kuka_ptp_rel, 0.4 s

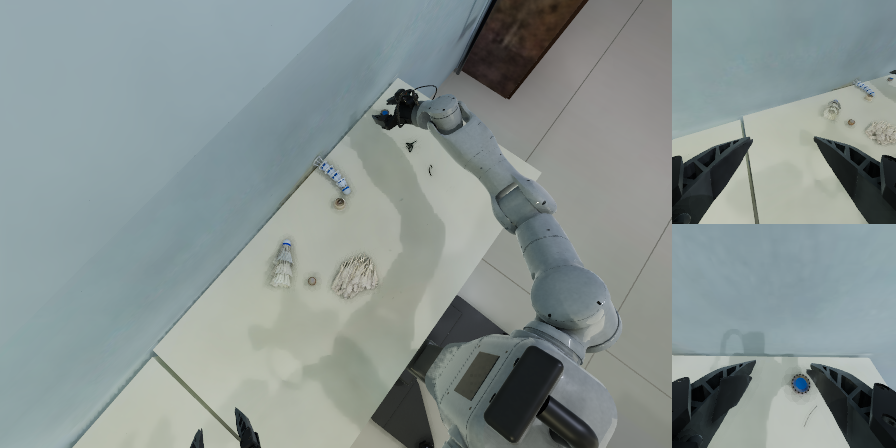R joints -53 -45 72 -49 35 29 21, 627 -507 75, 80 0 -60, 1 -100 1, 69. L joints 130 -42 -151 -119 -37 51 -50, 358 416 246, 75 -29 -59, -36 -93 1, 79. Camera 316 88 1045, 17 -20 -96, -76 -65 0

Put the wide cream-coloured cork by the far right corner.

R: PTP_REL {A1 7.36, A2 -1.13, A3 -12.56, A4 -2.27, A5 -8.17, A6 -5.90, A7 19.13}
R: GRIP(69.6)
